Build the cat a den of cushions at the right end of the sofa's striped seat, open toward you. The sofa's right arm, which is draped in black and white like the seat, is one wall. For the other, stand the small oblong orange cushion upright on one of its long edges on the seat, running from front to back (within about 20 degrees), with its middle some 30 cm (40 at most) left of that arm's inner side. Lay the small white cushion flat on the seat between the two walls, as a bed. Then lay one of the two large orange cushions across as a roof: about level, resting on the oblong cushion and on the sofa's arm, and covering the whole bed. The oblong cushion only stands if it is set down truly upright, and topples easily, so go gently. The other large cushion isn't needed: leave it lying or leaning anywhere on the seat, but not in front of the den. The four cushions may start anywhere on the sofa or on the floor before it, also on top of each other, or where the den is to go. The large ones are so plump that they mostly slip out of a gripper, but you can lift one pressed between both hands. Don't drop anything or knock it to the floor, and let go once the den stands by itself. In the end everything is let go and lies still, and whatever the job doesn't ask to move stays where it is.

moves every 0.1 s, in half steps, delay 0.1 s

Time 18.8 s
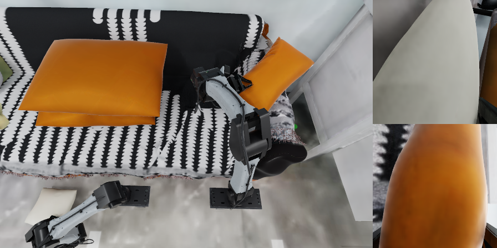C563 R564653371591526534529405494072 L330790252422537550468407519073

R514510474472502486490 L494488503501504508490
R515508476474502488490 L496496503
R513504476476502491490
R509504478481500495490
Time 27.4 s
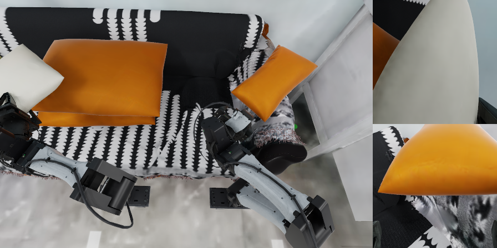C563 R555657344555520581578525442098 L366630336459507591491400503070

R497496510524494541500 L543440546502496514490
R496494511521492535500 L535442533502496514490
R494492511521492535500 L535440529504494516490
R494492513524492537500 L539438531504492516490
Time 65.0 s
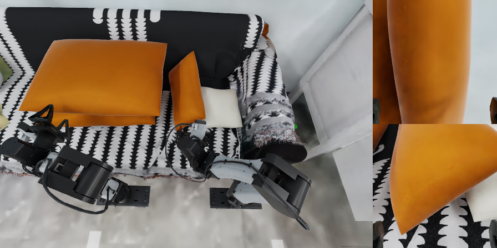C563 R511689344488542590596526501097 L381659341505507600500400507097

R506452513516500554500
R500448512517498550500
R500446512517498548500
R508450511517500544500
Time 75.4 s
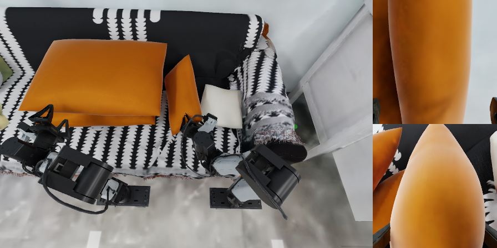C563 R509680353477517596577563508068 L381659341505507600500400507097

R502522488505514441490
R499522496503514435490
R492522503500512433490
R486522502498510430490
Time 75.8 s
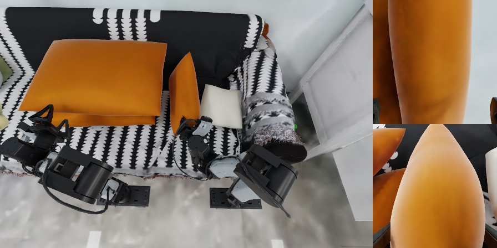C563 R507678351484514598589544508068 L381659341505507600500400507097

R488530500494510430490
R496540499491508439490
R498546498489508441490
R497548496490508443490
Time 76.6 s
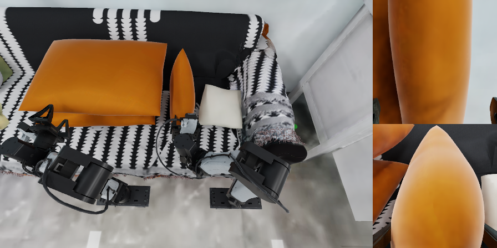C563 R501675352492515599599511506068 L381659341505507600500400507097

R506544497488506461490
R512546496487506468490
R512546496488506471490
R512548496488506471490
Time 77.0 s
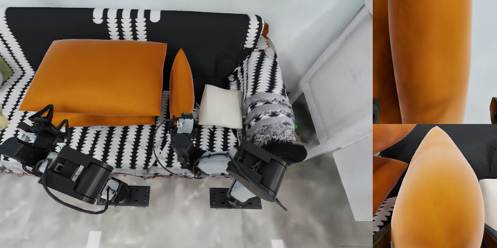C563 R500675352493515599600506506067 L381659341505507600500400507097

R511548494488506473490
R513546494488506473490
R516544496488504475490
R518544495489504477490
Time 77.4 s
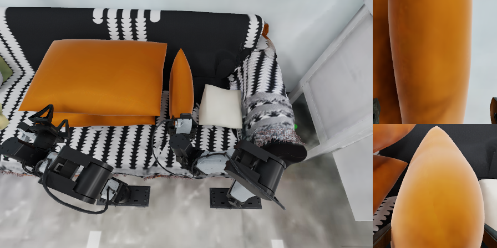C563 R499675352494515599600503505067 L381659341505507600500400507097

R518540495489504479490
R515536494489502481490
R514526496492502485490
R510518497495502491490
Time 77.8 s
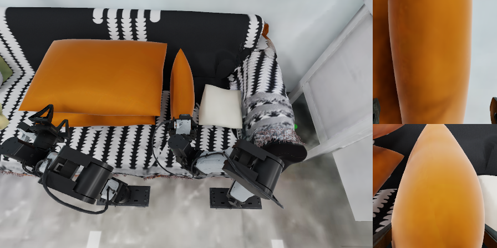C563 R500679351496519598600497505067 L381659341505507600500400507097

R508512497497500494490
R504506497
R502502498
hold
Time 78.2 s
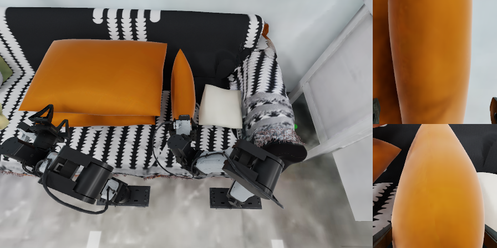C563 R501680351497520598600493504066 L381659341505507600500400507097

hold
hold
hold
hold
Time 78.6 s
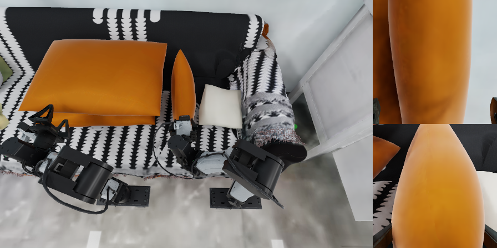C563 R501681351497521598600493504066 L381659341505507600500400507097

R498496500
R498496500
R498494500
R502498502501500508507
R504502501500500512500
R502502502500500512500
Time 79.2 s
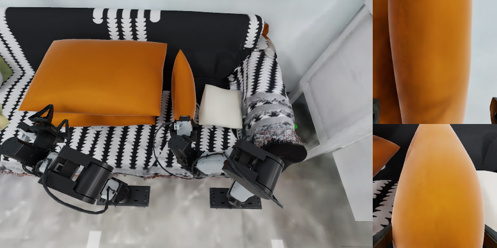C563 R502682350497521598600492504066 L381659341505507600500400507097

R501498504502500512500
R497494505502498512500
R497494505501498510500
R497492505501498510500
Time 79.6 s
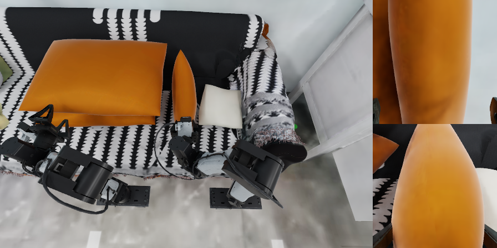C563 R502682350497521598600493504066 L381659341505507600500400507097

R495492505501498510500
R495492505501498510500
R495492505501498508500
R494494503501498506500
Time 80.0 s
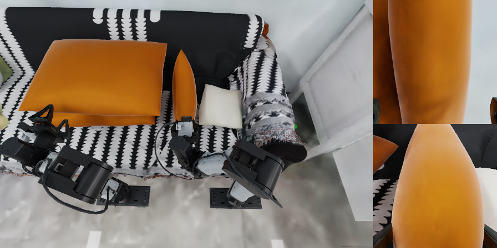C563 R503682351498521598600495504066 L381659341505507600500400507097

R494494501
R492494501
R492494501
R494494501
R494494501501498504533
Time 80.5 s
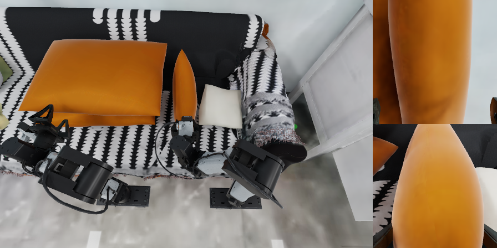C563 R503682351497521598600496503065 L381659341505507600500400507097

R494496501500498502533
R496496501500498500517
hold
hold
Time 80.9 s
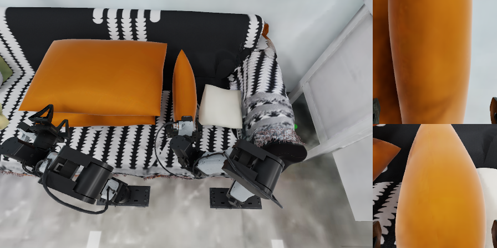C563 R502682351496521598600498505098 L381659341505507600500400507097

hold
hold
hold
hold
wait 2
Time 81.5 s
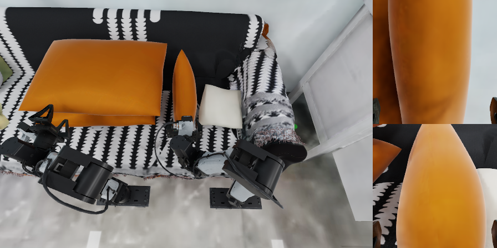C563 R502681351496520598600498505098 L381659341505507600500400507097

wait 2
R501498478
R502494455
R506488428500502500500
R511494411 L498500500
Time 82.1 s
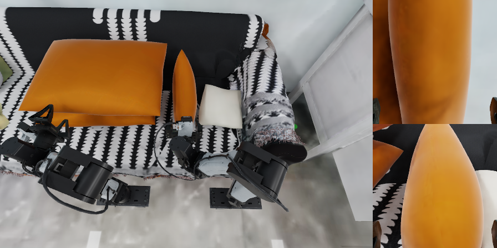C563 R500677346493519598600500507098 L381659341505507600500400507097

R523510420497508496500
R527524423497510505500 L488500500500498500500
R523528424496510517500 L480500501500496500500
R516524429496508529500 L470500500500494500500
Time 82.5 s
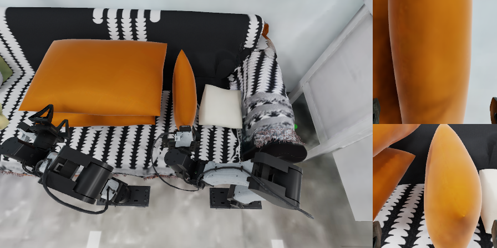C563 R497674334489518598599508510098 L381660341505508600500400508097

R512518442497508537500 L462496500500492502500
R505514455498508541500 L458492500501490504500
R496508460498506543500 L456490500501490504500
R487500466499506547500 L456492500503488504500
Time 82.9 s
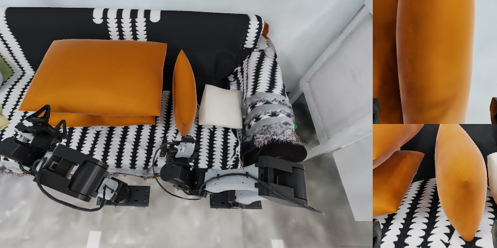C563 R495674325484518597595529510098 L377660342502508600499400508097

R479494469497506549500 L456492500503488504500
R471488478495506549500 L456492500502488502500
R465490485493506548500 L456488500502488502500
R465494497493506546500 L453486499503488504500
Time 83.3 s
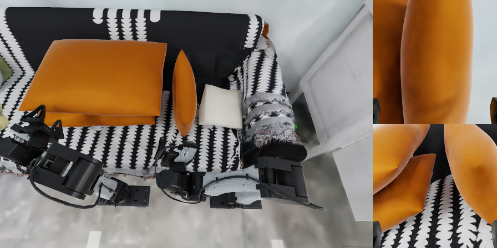C563 R490671322480515597583555509098 L372660342498508600498400508097

R464496503490506544500 L455490498500488502500
R461494512488504544500 L453490499500488502500
R454488519487502548500 L456492500500490502500
R453488527485502551500 L456496500502490500500
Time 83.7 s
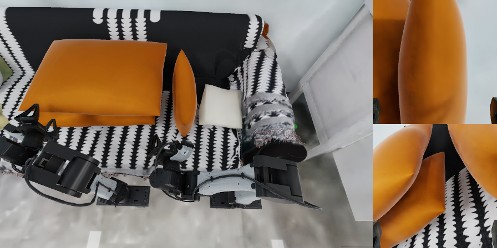C563 R484667323478515596568573504098 L367659342494508600500400508097

R450490530485502551500 L455498498502488500500
R448490530485500553500 L455496498502488500500
R446490530485498553500 L455490498502488502500
R446490532485498553500 L453488499503488504500
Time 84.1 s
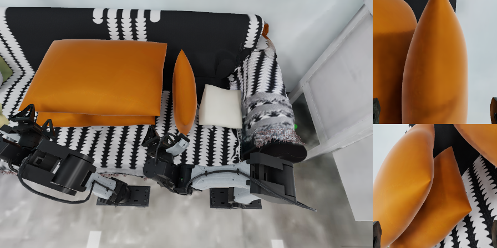C563 R478663329476516596548588497098 L362660342491508599498400508097

R446488530485498551500 L455490498500488502500
R457496521487496538500 L464492499500490502500
R462500518489496534500 L467494499502492502500
R466506515490496530500 L469498498502492500500
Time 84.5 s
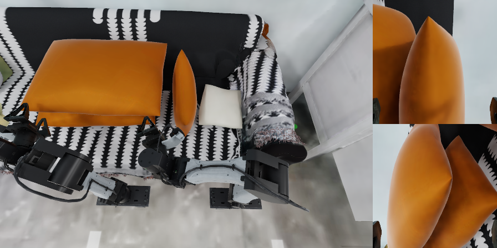C563 R473660333473516595528596492098 L358659342487508599499400508097

R466506517492498527500 L469500498502492498500
R468506515494498525500 L471494498500492500500
R471506512493498523500 L473490498502494502500
R473506512493498521500 L475492498500494502500
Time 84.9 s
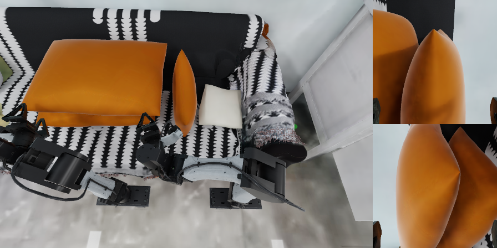C563 R470659335471516594517598489098 L356659342486508599498400508097

R473506512495498519500 L475498498500494500500
R473506512495498519500 L475498498500494500500
R475510512494498517500 L475500498500494500500
R479510507496498513500 L479502497500494498500
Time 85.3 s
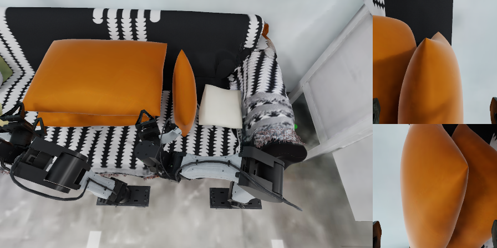C563 R468658337470515594509599487098 L354658342485508599499400508097

R482512505497498508500 L481502497
R484514502 L484502498
R484516502 L486502498
R486514502 L486502498
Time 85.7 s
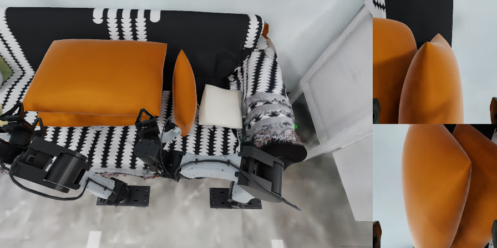C563 R467657337469515594507599487098 L354659342484508598499400508097

R486514502 L488502498
R488512502 L492500497
R492504501 L496500499
hold
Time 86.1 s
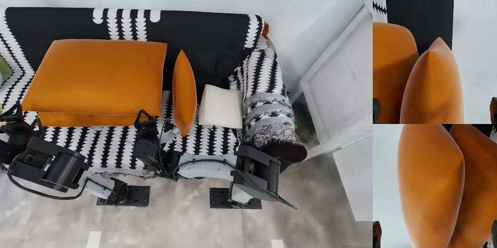C563 R465659337468516594507599486098 L352659342482508598498400508097

hold
hold
hold
hold
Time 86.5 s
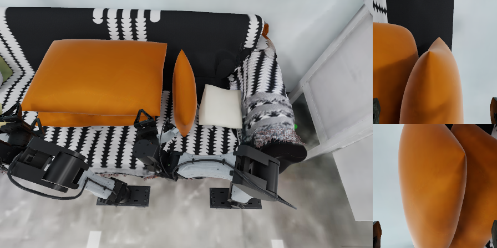C563 R465659337468515594505599486098 L352659342482508598497400508097

R498504514500502498500 L504498514500508502500
R494506529500504498500 L508496525500516502500
R490508544500506498500 L512496539501526504500
R489508548500506498500 L521498545501532504500
R487508546502506498500 L532502552501538504500
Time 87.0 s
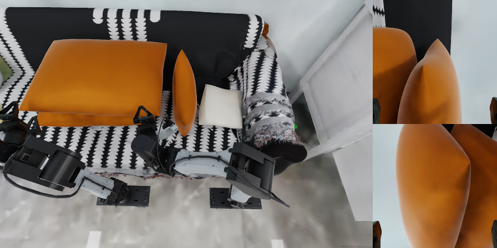C563 R464660343472516595505599485098 L349658345487507599499400507097

R486506544 L538502551501540504500
R490504530 L536504537498532502500
R492502525501502496500 L535504531498530502500
R491500524 L532504528498528502500
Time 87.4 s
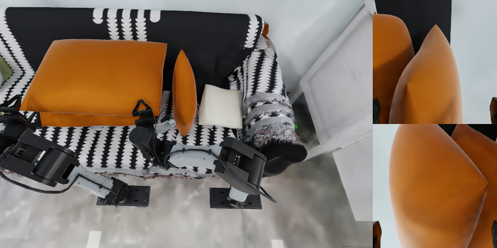C563 R463661350474515595504599485098 L351657351499507600501400507097

R489502524 L530506528500526502500
R495506521501502494500 L530510526500524502500
R495506519501502494500 L532508524500524502500
R494504517 L530506524500522502500
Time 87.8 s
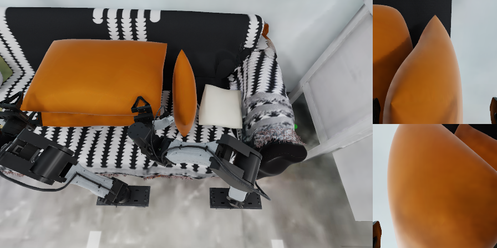C563 R461661353476515596503599485098 L352657354507507600502400507097

R494504517 L528504524500522502500
R497504519501502494500 L528504522498522502500
R496504513 L527506516498518502500
R499504506 L526508512500516500500
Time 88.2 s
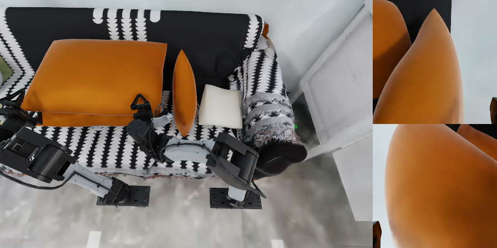C563 R460661356477515596503599485098 L352656356512507599504400507097

R500504502501500494500 L528508510500514500500
R500504500501500494500 L525508508500512500500
R500506500501500494500 L525506508500512500500
R500504500501500494500 L524506509500512500500
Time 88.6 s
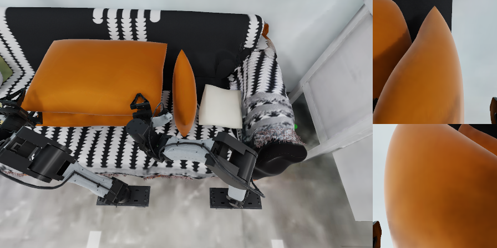C563 R460661356477515596503599485098 L353657357513507599504400507097

R500504500 L521506507500510500500
L517504506500508500500
L510502503
L506502501
